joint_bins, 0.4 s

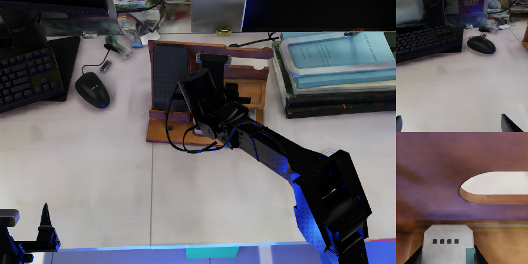R joints 34 125 96 -10 31 24, 537 -65 83, 81 -8 -58, -10 -100 0, 43. L joints 1 4 4 -12 0 2, 239 305 123, 97 1 -25, -1 -100 -5, 88. Camera -14 -13 854, 49 -2 -87, -3 -100 1

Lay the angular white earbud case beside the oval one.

129 121 131 117 129 131 71 128 128 128 128 128 128 255
